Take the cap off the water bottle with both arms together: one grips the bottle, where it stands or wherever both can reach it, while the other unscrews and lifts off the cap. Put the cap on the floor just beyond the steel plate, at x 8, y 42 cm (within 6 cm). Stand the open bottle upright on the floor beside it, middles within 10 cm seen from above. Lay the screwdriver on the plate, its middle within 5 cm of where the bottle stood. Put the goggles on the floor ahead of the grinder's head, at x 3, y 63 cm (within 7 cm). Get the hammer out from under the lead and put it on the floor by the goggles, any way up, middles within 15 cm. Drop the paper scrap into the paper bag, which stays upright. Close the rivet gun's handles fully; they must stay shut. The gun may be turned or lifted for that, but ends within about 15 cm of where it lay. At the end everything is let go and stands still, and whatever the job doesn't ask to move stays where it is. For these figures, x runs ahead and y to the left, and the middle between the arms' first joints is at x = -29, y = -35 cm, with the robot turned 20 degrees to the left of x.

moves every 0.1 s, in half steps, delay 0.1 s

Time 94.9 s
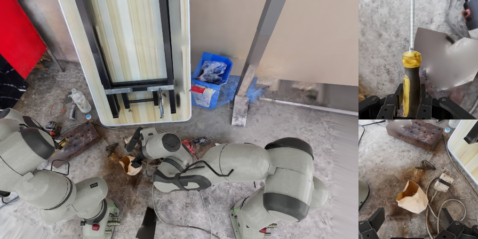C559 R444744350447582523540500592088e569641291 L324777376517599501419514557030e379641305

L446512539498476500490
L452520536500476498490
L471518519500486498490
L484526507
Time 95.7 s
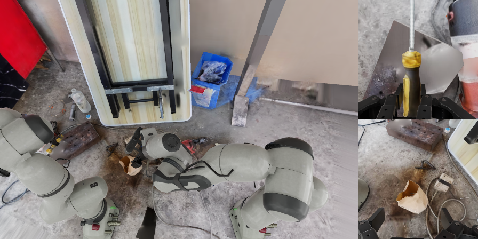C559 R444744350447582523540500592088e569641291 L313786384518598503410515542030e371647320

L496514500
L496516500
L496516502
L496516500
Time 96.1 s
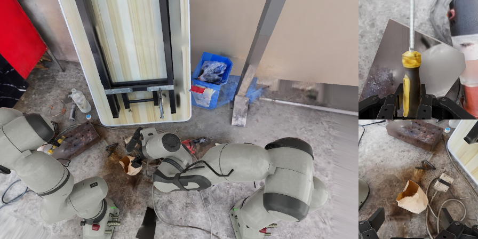C559 R444744350447582523540500592088e569641291 L313790384518598503410515542030e370648322

L498514500
L498510500
L496506500
L496502500
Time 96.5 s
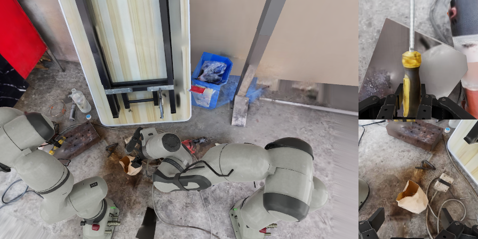C559 R444744350447582523540500592088e569641291 L313792384518598503410515542030e369649324

hold
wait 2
L498500500502500500525
L498500500500500500525
L500472500500500500525
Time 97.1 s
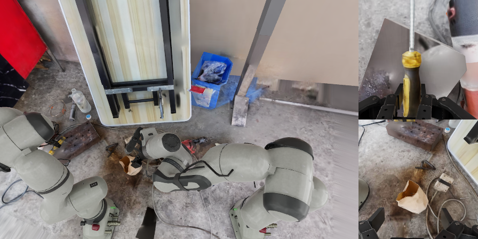C559 R444744350447582523540500592088e569641291 L313792384517598504410514542034e369649323

L500444500500500500517
L502414498500500500509
L502410494
L502414496
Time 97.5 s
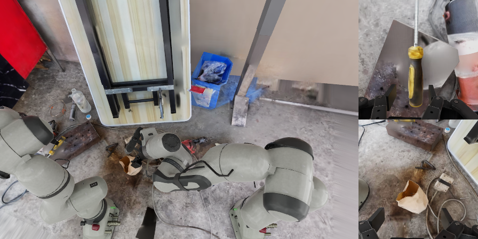C559 R444744350447582523540500592088e569641291 L312780385517598504410514542055e372645317

L502416498
L502450494
L502484494
L502510496
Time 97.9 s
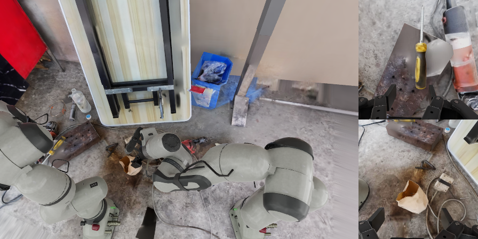C559 R444744350447582523540500592088e569641291 L313766384517598504410514542055e376642309

L500506500
hold
hold
hold
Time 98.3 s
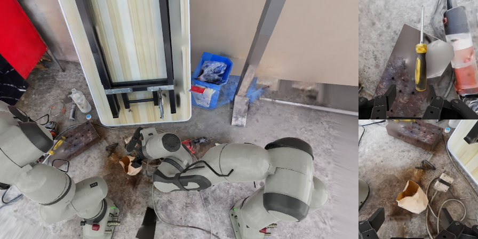C559 R444744350447582523540500592088e569641291 L313767384517598503410514542055e376643309

hold
hold
hold
hold
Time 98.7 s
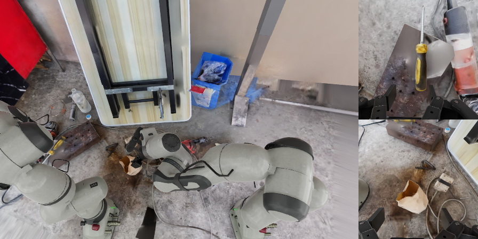C559 R444744350447582523540500592088e569641291 L313767384517598504410514542055e376643309

hold
hold
hold
hold
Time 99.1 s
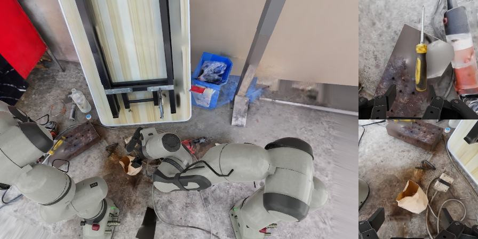C559 R444744350447582523540500592088e569641291 L313767384517598504410514542055e376643309

hold
hold
hold
hold
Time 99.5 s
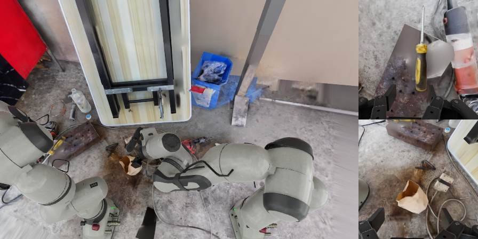C559 R444744350447582523540500592088e569641291 L313767384517598504410514542055e376643309

done
